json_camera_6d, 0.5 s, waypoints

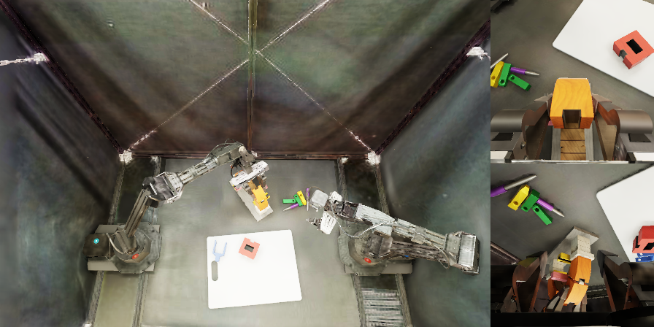R 252 188 1100, -52 14 84, -43 81 -40, 56. L 53 120 1163, 33 79 52, -83 51 -25, 40. Camera 1247, 0 -44 -90
{"right": {"position": [0.252, 0.188, 1.100], "rotation": [0.739, 0.568, 0.363, -0.429, 0.812, -0.397], "gripper": 0.056}, "left": {"position": [0.053, 0.120, 1.163], "rotation": [0.460, 0.348, -0.817, -0.826, 0.506, -0.250], "gripper": 0.040}}

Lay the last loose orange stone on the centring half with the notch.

{"right": {"position": [0.252, 0.188, 1.100], "rotation": [0.738, 0.569, 0.362, -0.429, 0.811, -0.398], "gripper": 0.057}, "left": {"position": [0.053, 0.123, 1.170], "rotation": [0.461, 0.347, -0.816, -0.824, 0.508, -0.250], "gripper": 0.000}}
